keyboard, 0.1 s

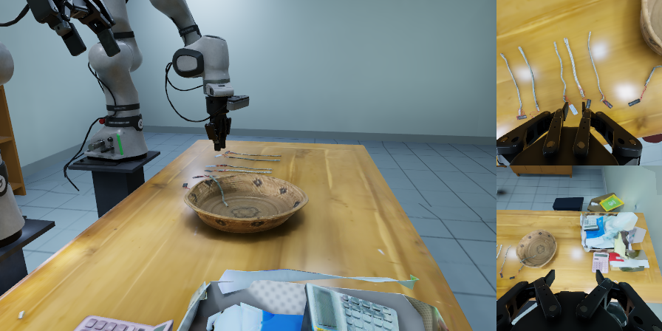R -218 4 539, 43 90 -9, -16 -2 -99, 89. L -97 307 1166, 3 100 0, -43 1 -90, 34. Camera 391, 0 31 95, 100 0 0

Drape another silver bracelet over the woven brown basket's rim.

L> d1 f5 w5 x1
